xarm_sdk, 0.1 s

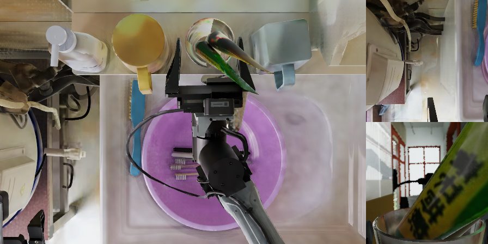R 545 -28 348, 91 1 41, 2 -100 -1, 91. L 278 294 315, 48 -1 -88, 0 -100 1, 98. Camera 439 0 1137, -1 2 -100, -1 -100 -2
right.set_servo_cartesian([544.7, -28.1, 348.1, -0.7, -65.6, -178.5])
right.set_gripper_position(786)
left.set_servo_cartesian([278.2, 294.3, 315.1, 179.4, -28.6, 0.0])
left.set_gripper_position(848)

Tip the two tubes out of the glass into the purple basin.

right.set_servo_cartesian([546.6, -27.8, 342.2, 1.3, -66.3, -181.0])
right.set_gripper_position(780)
left.set_servo_cartesian([278.2, 294.3, 315.1, 179.3, -28.7, 0.1])
left.set_gripper_position(849)
